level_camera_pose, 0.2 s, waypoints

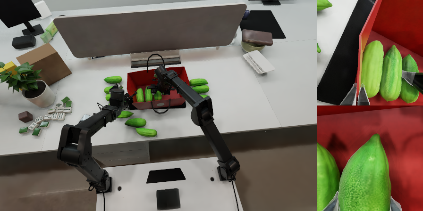R -23 878 606, -32 92 22, 95 30 12, 50. L -184 809 527, 17 65 74, 80 -53 27, 3. Camera 918, -2 86 50, 100 2 0
R494720402468592522595530512050 L454702382517565574580447527003

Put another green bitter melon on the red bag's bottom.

R495718401469592523595529511064 L454702382517565574581447527000
